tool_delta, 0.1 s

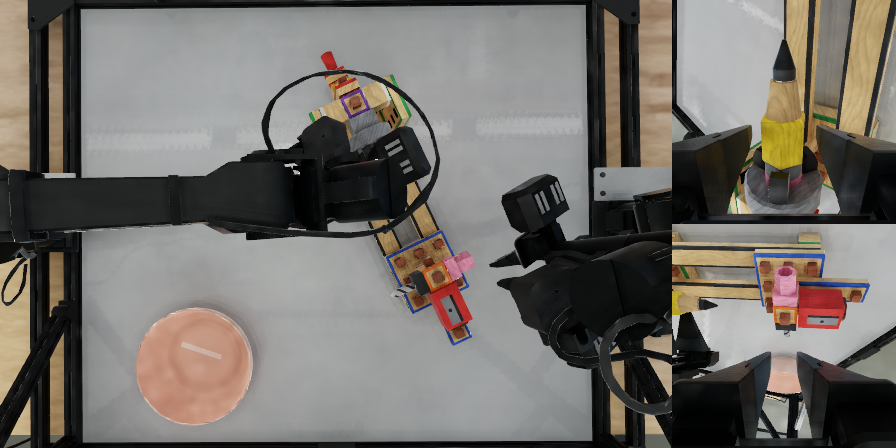R 188 490 -50, -47 88 -12, 40 9 -91, 19. L 61 594 73, 53 81 25, -73 59 -35, 46. Camera 716, -1 100 1, 100 1 0

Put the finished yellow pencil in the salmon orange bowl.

R500500500500500500499 L500500505500500500501
